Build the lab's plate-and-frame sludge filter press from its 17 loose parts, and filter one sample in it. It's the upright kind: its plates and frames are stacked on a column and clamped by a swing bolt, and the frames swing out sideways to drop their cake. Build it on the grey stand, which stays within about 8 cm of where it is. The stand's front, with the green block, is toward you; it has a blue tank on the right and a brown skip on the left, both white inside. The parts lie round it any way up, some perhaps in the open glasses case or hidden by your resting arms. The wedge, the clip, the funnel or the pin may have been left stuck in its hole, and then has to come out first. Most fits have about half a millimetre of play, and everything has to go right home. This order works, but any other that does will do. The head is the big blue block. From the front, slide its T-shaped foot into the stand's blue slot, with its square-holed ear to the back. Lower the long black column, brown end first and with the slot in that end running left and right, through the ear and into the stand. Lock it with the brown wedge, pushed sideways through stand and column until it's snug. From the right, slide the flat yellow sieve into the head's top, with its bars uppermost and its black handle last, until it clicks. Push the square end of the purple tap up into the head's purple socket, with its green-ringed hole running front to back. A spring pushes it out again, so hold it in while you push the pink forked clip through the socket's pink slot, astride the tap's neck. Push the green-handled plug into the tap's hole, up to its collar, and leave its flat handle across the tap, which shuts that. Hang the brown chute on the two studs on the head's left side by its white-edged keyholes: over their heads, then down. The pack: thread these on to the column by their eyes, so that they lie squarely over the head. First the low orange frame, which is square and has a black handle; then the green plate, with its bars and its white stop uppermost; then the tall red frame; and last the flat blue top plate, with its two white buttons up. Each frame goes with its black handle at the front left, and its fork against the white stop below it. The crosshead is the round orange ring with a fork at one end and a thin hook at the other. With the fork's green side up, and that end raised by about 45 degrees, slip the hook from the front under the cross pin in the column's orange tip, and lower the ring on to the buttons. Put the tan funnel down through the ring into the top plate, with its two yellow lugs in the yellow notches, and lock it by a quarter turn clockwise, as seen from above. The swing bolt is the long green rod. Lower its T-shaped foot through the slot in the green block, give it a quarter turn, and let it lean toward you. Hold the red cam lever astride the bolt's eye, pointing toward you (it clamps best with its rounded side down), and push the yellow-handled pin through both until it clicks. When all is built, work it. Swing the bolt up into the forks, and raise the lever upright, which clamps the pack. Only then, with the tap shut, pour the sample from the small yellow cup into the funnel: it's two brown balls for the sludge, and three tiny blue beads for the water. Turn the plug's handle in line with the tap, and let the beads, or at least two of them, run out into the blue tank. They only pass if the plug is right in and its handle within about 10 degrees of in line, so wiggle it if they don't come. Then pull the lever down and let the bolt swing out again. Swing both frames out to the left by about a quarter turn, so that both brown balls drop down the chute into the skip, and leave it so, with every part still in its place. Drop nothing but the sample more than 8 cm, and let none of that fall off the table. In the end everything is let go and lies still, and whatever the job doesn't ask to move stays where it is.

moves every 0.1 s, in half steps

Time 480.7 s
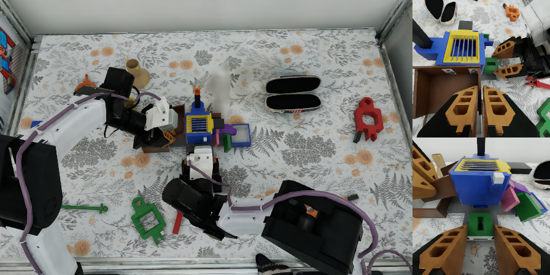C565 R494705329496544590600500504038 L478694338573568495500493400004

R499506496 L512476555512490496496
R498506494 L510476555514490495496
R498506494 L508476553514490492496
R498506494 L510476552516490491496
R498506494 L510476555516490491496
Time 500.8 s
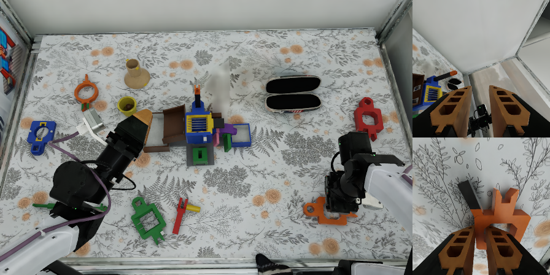C565 R578712301500600500491500400014 L470645331557483581516406470024

R500496503502500499486
R501496504502500499489
R501496504502500499489
R501496504501500502489
R500480503
R500466503
R502442503
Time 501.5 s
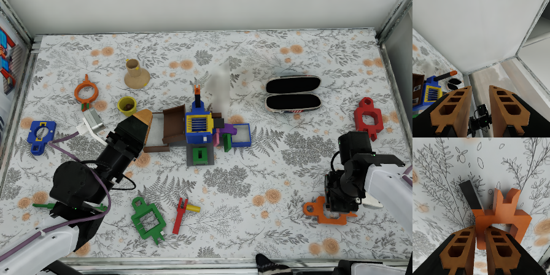C565 R578711301500600501491501400012 L470645331557483581516406470024

R503424500
R501440494
R501466484493500500490
R501488477488500501490
R500492480490500500490
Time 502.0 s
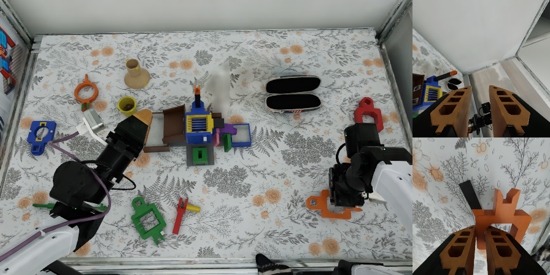C565 R578703303500600504491504400012 L470645331557483581516406470024

R502492486493500500490
R502492489
R501492494
R502492499
R501494502
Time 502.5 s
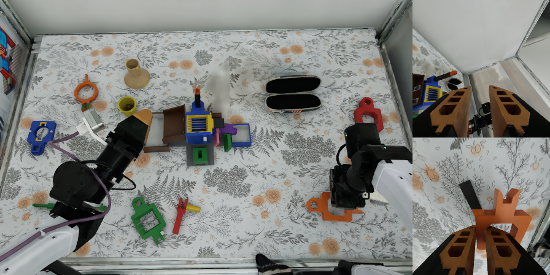C565 R578702301500600501491501400012 L470645331557483581516406470024

hold
hold
hold
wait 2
R492500523508484501490 L512496516
R484500546517470503490 L523492533
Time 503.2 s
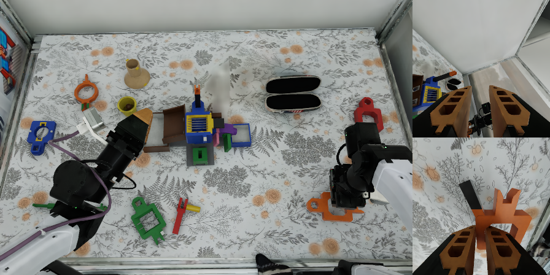C565 R577701302500600501494501400012 L471645332557483580515406469024

R476498569523460505490 L521494529
R470500585531452505490 L512502516
R466500593533450506490 L500506503
R464500594535448504490 L500506503
R461496597536448506490 L500506503
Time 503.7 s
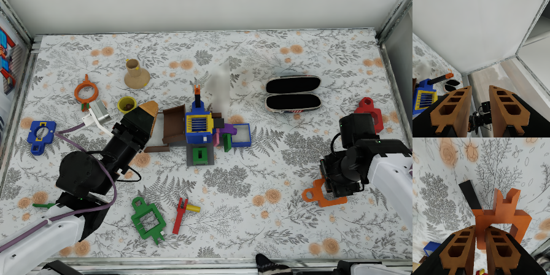C565 R573701312495599513520514403012 L473643335558483580515406469024

R459494598538446505490 L500506503
R459490598540446504490 L500506503
R457488597541446503490 L500506503
R454486597543448501490 L498506501
R452484598544448500490 L498504501
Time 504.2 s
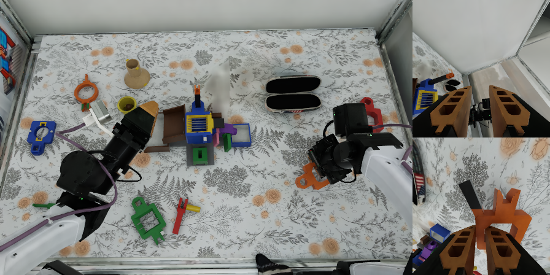C565 R566699324487596526546529416012 L473644335557483580515406469024

R451480597545448497490
R451476599548448498490
R448472599548448498490
R447470597549448497490
R445466596549448497490
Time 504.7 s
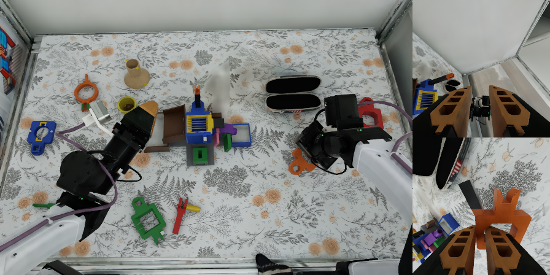C565 R560697334480591537566540437012 L473644335557483580515406469024

R444464594551448496490
R443462592552450497490
R442460591554450496490
R438456589555450495490
R437452587557450494490
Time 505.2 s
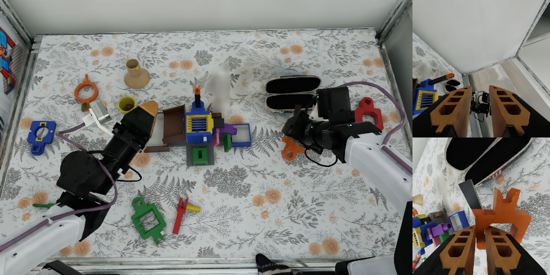C565 R551694344470583547583547470012 L473644335557483580515406469024

R436448585558452495490
R436446585560452494490
R436444583560452494490
R434442579561452493490
R431438576564454493490
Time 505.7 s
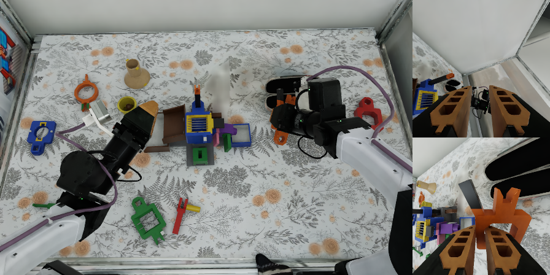C565 R544690352461575554589546499012 L473644335557483580515406469024

R432436573564454493490
R445444561552466497490
R449442559552468497490
R451444555550470498490
R450446553550470498490
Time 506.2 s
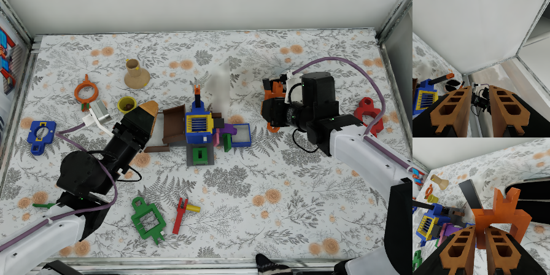C565 R536685358453566559588539527012 L473644335557483580515406469024

R457452546543476501490
R460452543541478503490
R461452542541480503490
R461452542540480501490
R460452541540482501490
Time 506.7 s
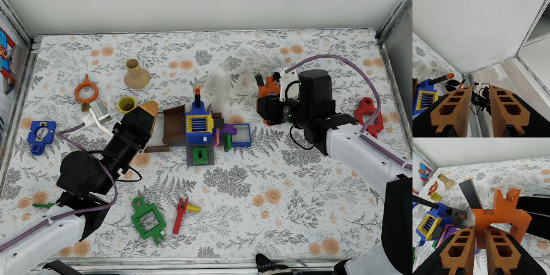C565 R533683360449561561586533539012 L473644335557483580515406469024

R460450541538482502490
R460452541540482504490
R465456537535484504490
R470458534531488505490
R473460531529490506490
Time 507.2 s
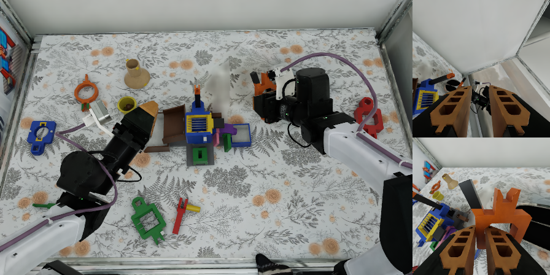C565 R531682361447558562584529545012 L473644335557483580515406469024

R476460532527492507490
R475462530527492507490
R477464529526492506490
R478464528525492507490
R484464526522496507490
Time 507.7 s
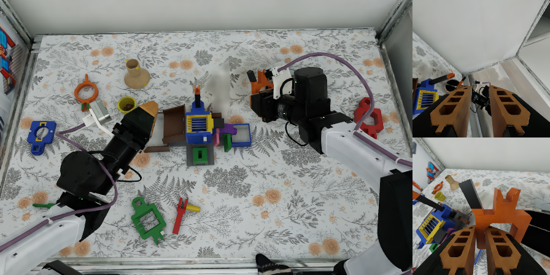C565 R529681362444555562583528549012 L473644335557483580515406469024

R489466523519498506490
R494470519515500504490
R498478514512500503490
R499486508508500501490
R501496504
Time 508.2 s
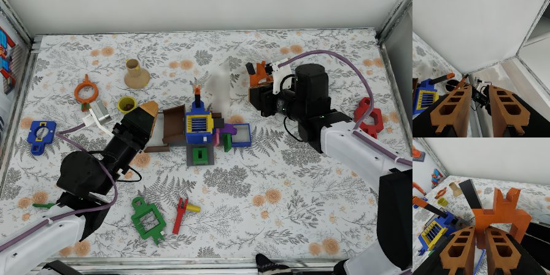C565 R527677365443549566581525552012 L473644335557483580515406469024

hold
R502506499
R503506498
R503506498
R503506498
R503506498
R503506498
R502506496
R503506498
R487494502509492496490
R471484508523482491490
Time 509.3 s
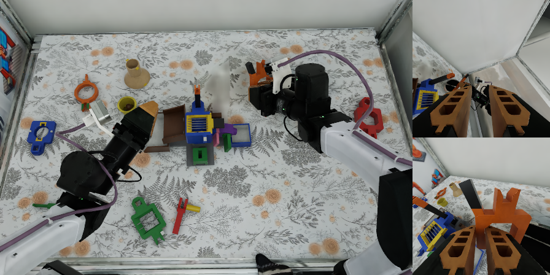C565 R527676365443548566581524553012 L473644335557483580515406469024

R458472513535474487490
R447458516543470489490
R444444518551468488490
R444434518556468489490
R446432517556470489490
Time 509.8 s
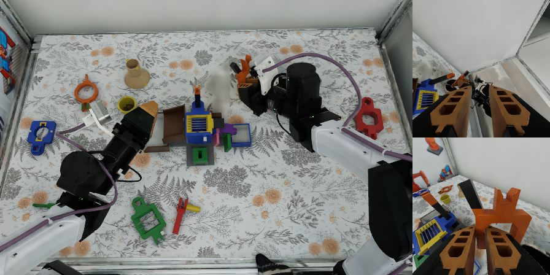C565 R519674367435539565571503570012 L473644335557483580515406469024

R446434514556470489490
R447436511556472489490
R447436508558472488490
R446436504559474490490
R447436501559474490490
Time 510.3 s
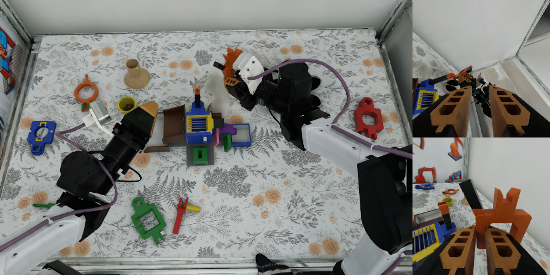C565 R511667369427527563559478578012 L473644335557483580515406469024

R448436500560476491490
R450438499560476491490
R450438496560478491490
R453438492560478491490
R452438488560480491490
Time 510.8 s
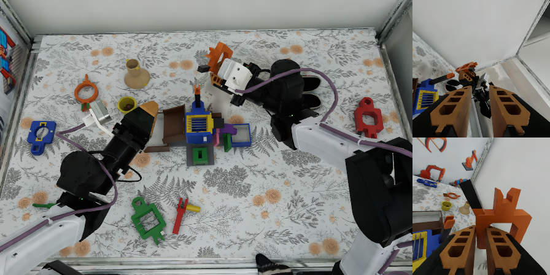C565 R501660368419512557543447573012 L473644335557483580515406469024

R453440487561480493490
R455444485560482494490
R458448486560484494490
R460448482560484494490
R460448479560486494490
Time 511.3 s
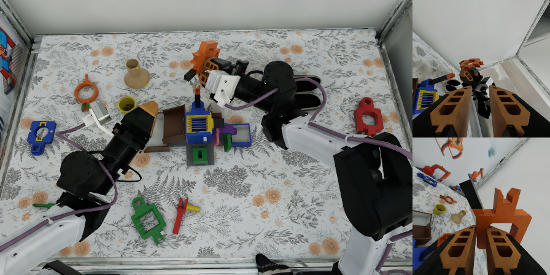C565 R494654365413499549532423556012 L473644335557483580515406469024

R461448476558486495490
R463450475559488497490
R464454477558488498490
R468460476555490498490
R477468485540494498490
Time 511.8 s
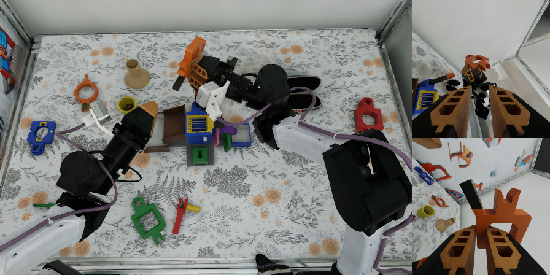C565 R488648362409489540525409532012 L473644335557483580515406469024

R481470484536496499490
R482472486532496500490
R482476488528496502490
R483482490523498501490
R484484492521498502490
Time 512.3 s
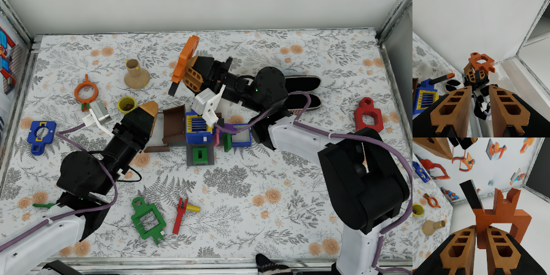C565 R484645358407483533523404514012 L473644335557483580515406469024

R486482490521498502490
R485482489523498501490
R487484492518498502490
R489486495511500502490
R493490500
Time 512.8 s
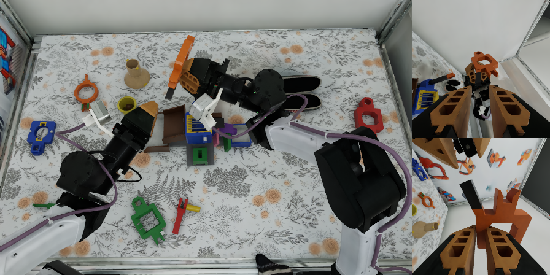C565 R483643356406480529522403503012 L473644335557483580515406469024

R495492503
R495494503
R496494505
R496496505
R498498504
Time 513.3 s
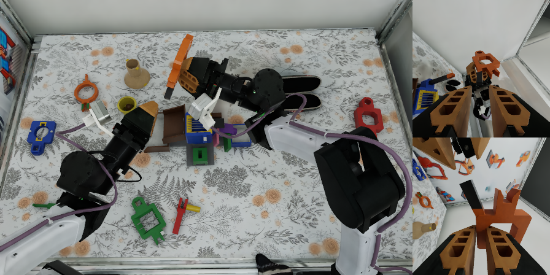C565 R482642356406479528523403502012 L473644335557483580515406469024

R499502506
R501502504
R501502504
R501500504
R502500503
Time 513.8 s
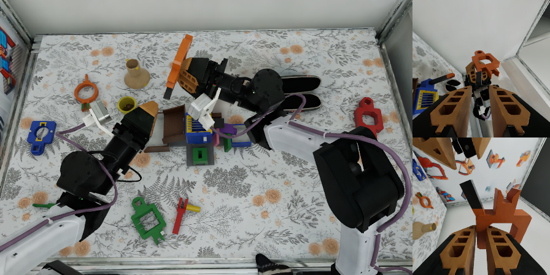C565 R482643356406479528523403502012 L473644335557483580515406469024

R502500503
hold
hold
hold
hold
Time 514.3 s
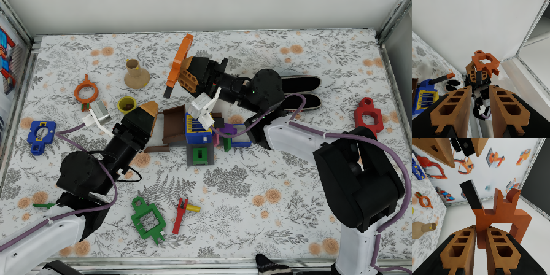C565 R482642356407479529523403503012 L473644335557483580515406469024

hold
L513500511500502497500
L524502520503502493500
L523498518503502493500
L522478521506500491500
L516452523511498487500
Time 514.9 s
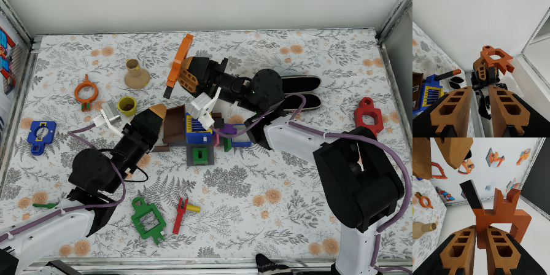C565 R482642356407479529523403503012 L477650337559487580516405472024

L515450524512498489500
L513458522507498490500
L511464522506498491500
L512464521507498493500
L511466519505498494500
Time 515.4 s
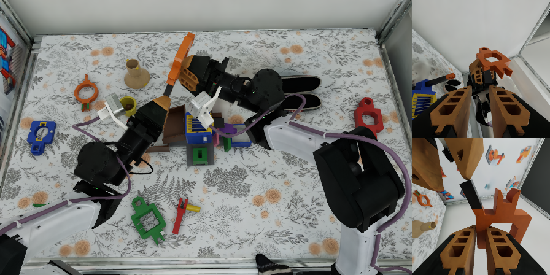C565 R483642358408478532524403503012 L479648340558484580515406470024

R498502494 L511466519505498494500
R497502492500494497490 L512466521505498494500
R496502491500494497490 L513466522505498494500
R492502489502492499490 L511466519505498494500
R488502484502492499490 L509466516505498494500
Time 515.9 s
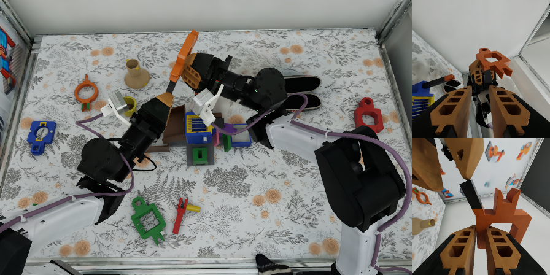C565 R484642359408478534524403502012 L480648342558484580515406470024

R486502483502492499490 L505466514505498494500
R487502485502492499490 L505466514505498494500
R487502485502492499490 L505466514505498494500
R488502484502492499490 L505466514505498494500
R488504484500492497490 L505468511505498494500
R487506482500492497490 L505470511505498494500
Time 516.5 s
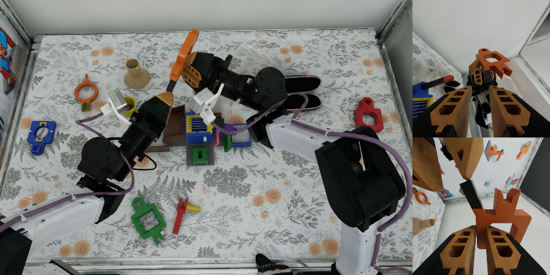C565 R484642359409478534525403503012 L480647342558484580514406470024

R487506482500492497490 L505470511505498494500
R487506482502492496490 L505470511505498494500
R487506482502492496490 L504470509505500494500
R487506482502492496490 L504470509505500494500
R487506482500492497490 L504470509504500495500
R486506480502492496490 L504470509505500494500
R487506482502492496490 L504470509505500494500
R487506482502492496490 L504470509504500495500
R487506482502492496490 L504470509505500494500
R486506480502492496490 L498472501505500494500
R487506482502492496490 L493476493504500495500
R487506482502492496490 L488476487504500495500
R487506482502492496490 L484478482504500495500
R487506482502492496490 L486478483504500495500
R490506485500494497490 L490478490504500495500
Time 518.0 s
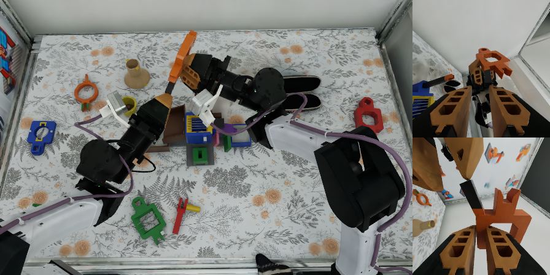C565 R483642358408478532524403503012 L480647341558484580514406470024

R493504490 L496476498504500495500
R494504492 L499474506504500495500
R494504492 L500472507505500494500
R494504492 L504472512505500494500
R494504492 L507470517505500494500
R495504493 L510468520505500494500
R494504492 L510468517504500495500
R492504489499494498490 L508468514504500495500
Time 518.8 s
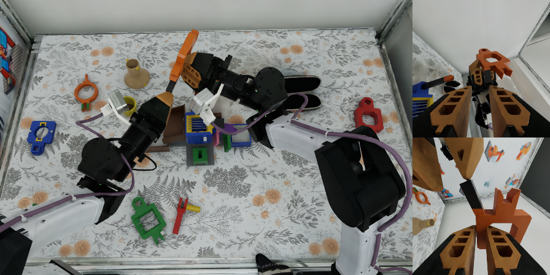C565 R484642359409478534524403502012 L480647342558483580514406470024

R491504487499492498490 L505470511504500495500
R491504487499492498490 L505470511504500495500
R490504485499492498490 L505468511504500495500
R490504485500492497490 L505470511504500495500
R490506485500492497490 L505470511504500495500
R490506485499492498490 L505470511504500495500
R490504485499492498490 L505470511504500495500
R491504487499492498490 L505470511504500495500
R490504485500492497490 L505470511504500495500
R490504485500492497490 L505470511504500495500
R490504485499492498490 L505470511504500495500
R490504485499492498490 L505468511504500495500
R491504487499492498490 L505470511504500495500
R490504485499492498490 L505470511504500495500
R490504485500492497490 L505470511504500495500
R491504487500492497490 L505470511504500495500
R490504485499492498490 L498472501504500495500
R490504485499492498490 L490476490504500495500
R490504485499492498490 L482478481505504497500
R490504485499492498490 L474480474503510498500
R492504489 L477478477503510498500
R499504498 L475476486501520502500
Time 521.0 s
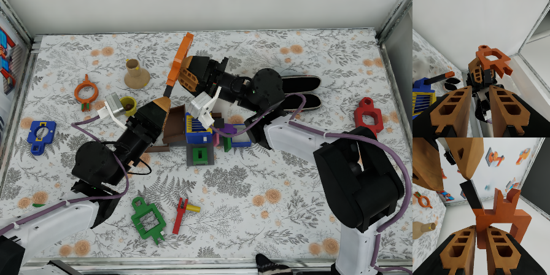C565 R482642357407478529523403503012 L479648339562484577514406470024

R503502505 L474474491499530506500
R506502508 L475474493501524504500
R508502511 L478472496499526506500
R510500515498508501490 L484472499497530507500
R511500519498510501490 L489474498496530505500
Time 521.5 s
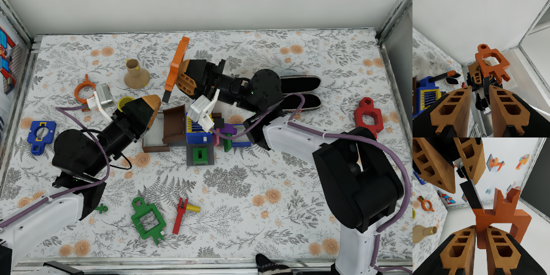C565 R480643353405479524522403503012 L474645340572487568513406468024

R513500522498512501490 L502478496498524504500
R522498534498516504490 L517494490495522503500
R524498537498518504490 L519500496492518503500
R520498532498516504490 L513502498492512503500
R519498530498516504490 L509506499492510503500
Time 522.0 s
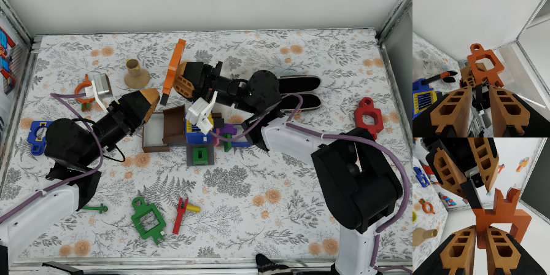C565 R480643353405479524522403503012 L474642340577487562511407466024

R516498526497514502490 L504510499491508501500
R510500517498508501490 L504508499493506500500
R505500507 L504508499493506500500
L503506500494504502500
L503504500494504502500
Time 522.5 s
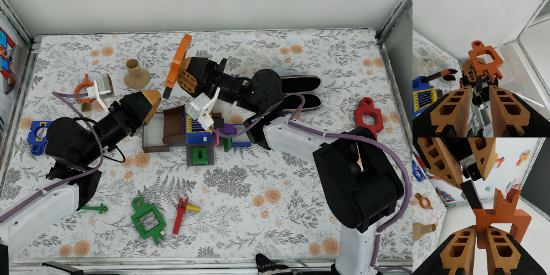C565 R481642356407479528523403503012 L475643340579488561511406467024

L503504500
hold
hold
hold
hold
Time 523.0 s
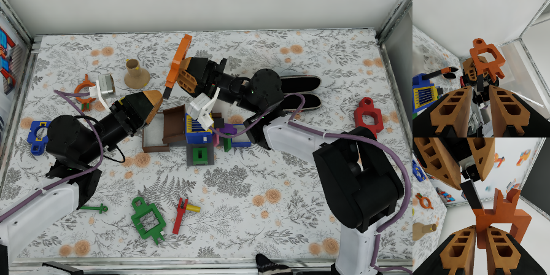C565 R481642356407479529523403503012 L476644340580490560511405469024

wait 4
L504498502502496499500
L512496506
L514498510502494499500
L517498513502492499500
L514502512502490499500
L512502513502488499500
L512498516503488498500
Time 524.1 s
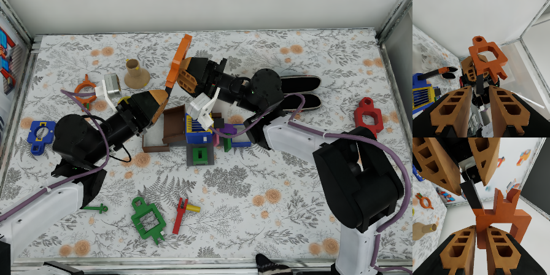C565 R481642356407479529523403503012 L479644340579490560511405470024

L509496516504488499500
L505496514504490499500
L500494510506490498500
L499494508504492499500
L500494507506492501500
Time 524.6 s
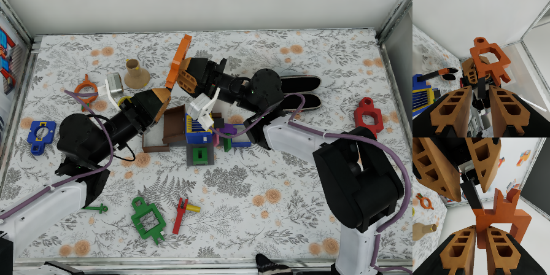C565 R481643356406479528523403503012 L480644342578491562511405471024

L500494507506494501500
L501494504506494501500
L498496504504496499500
L498496501
hold
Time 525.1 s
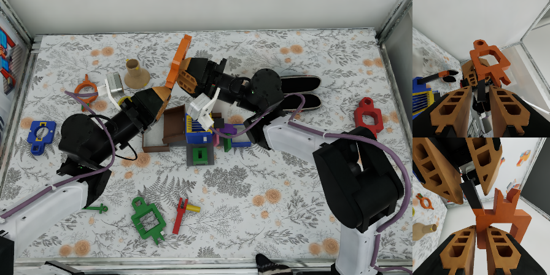C565 R481643356406479528523403503012 L480644343576490564512405470024

hold
hold
hold
hold
hold
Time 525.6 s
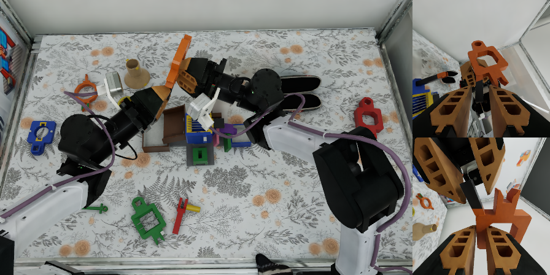C565 R481643356406479528523403503012 L480643343576488564512406469024

L502504499
L502504499
L502504499498500501475
L502504499498500501475
L502502499500500500489
L502502499500500500489
L502502499500500500489
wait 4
R498500501500502500514
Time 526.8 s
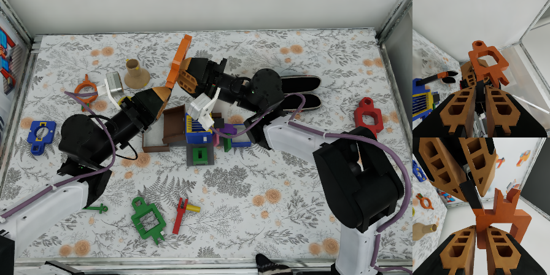C565 R482642356406479528523403503013 L480643343576489564512406469011

R498500501500502500512
R498500501500502500511
L496500501
L496500501
L496498501
L496500501
L496498501
R503502500 L496498501
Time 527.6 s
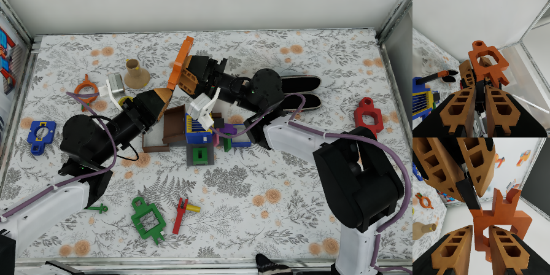C565 R482642356406479529523403503024 L480644342576489564512406470011

R506502498 L497496500
R514504495 L499496498
R521500492
R532496490 L499496498
R539490489 L500494500
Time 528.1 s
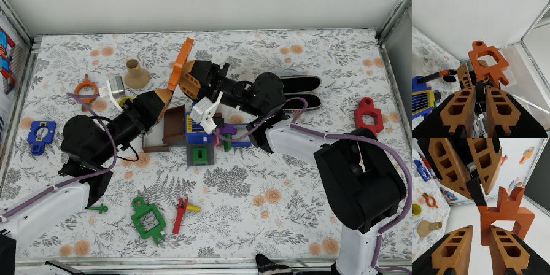C565 R483646355406481530521402505024 L480645342576490564512405470011

R538488488505498504500 L500492500
R531486485506496505500 L500492500
R526484481506494505500 L500492500
R524478478506492505500 L500494500
R524472478509492506500 L500496500
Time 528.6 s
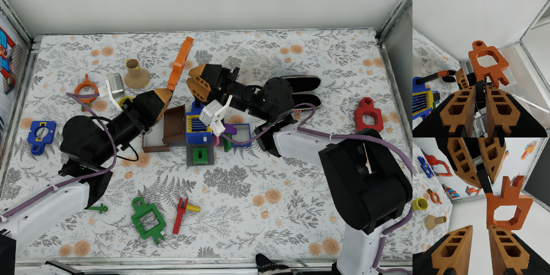C565 R489649356407483533521402507024 L480644342576489564512406469011

R524468478510492507500
R521468478512492506500
R515470480509492506500
R509470481509490506500
R506468481509490506500
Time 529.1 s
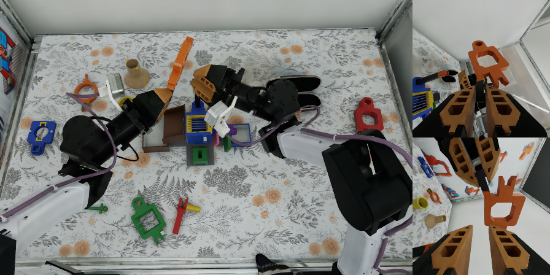C565 R491649355408482533521403506024 L480644342576489564512406469011

R507470483508492504500
R507472485508492504500
R505476487508494504500
R503484490505496504500
R501492494
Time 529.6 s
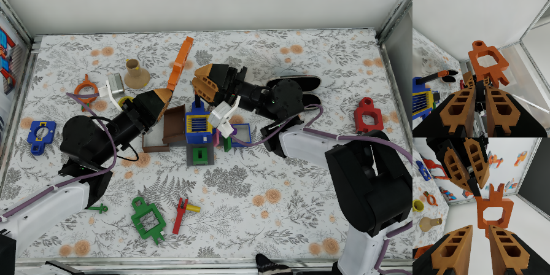C565 R492645353407478529523403503024 L480644342576489564512406469011

hold
hold
hold
R500504503
R500504503
R500504503
R500504503
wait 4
R503494500494502499500
R504484499490502500500
R508478497484502502500
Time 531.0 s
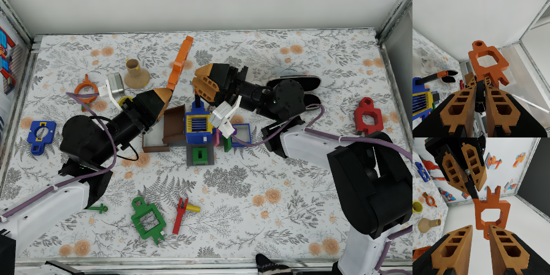C565 R492643352407478528524403503024 L480644342576489564512406469011

R509480499482502503500
R508490501477504502500
R509500506472504503500
R510504507470506502500
R512502506470506502500
